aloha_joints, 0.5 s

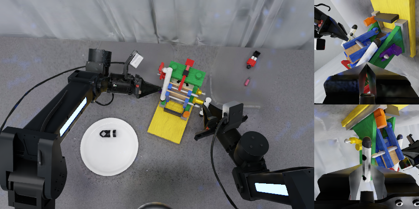R joints 6 119 31 73 -18 10, 431 -150 125, 87 41 -28, -34 90 26, 14. L joints -11 146 108 -23 69 5, 491 -5 129, -1 -95 -32, 56 26 -79, 0. Camera 235 0 768, 31 -1 -95, -2 -100 0
[-0.185, 2.547, 1.888, -0.403, 1.201, 0.090, 0.00, 0.107, 2.072, 0.545, 1.272, -0.316, 0.182, 0.17]

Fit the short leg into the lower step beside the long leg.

[-0.189, 2.545, 1.878, -0.384, 1.199, 0.075, 0.00, 0.109, 2.070, 0.545, 1.290, -0.311, 0.186, 0.00]
